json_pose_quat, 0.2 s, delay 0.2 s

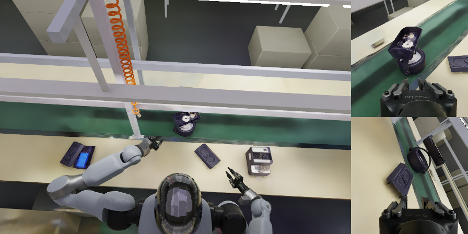R 321 -328 111, 81 46 -36, 52 -29 80, 31. L 468 107 223, 65 -45 -61, -67 -72 -18, 23. Camera -87 14 1412, 52 1 -86, 5 -100 2
{"right": {"position": [0.321, -0.328, 0.111], "rotation": [0.146, 0.587, 0.580, 0.546], "gripper": 0.031}, "left": {"position": [0.468, 0.107, 0.223], "rotation": [0.083, 0.819, -0.365, 0.435], "gripper": 0.023}}

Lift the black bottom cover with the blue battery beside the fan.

{"right": {"position": [0.339, -0.314, 0.074], "rotation": [0.207, 0.425, 0.706, 0.528], "gripper": 0.030}, "left": {"position": [0.561, -0.006, 0.214], "rotation": [0.065, 0.773, -0.481, 0.408], "gripper": 0.022}}
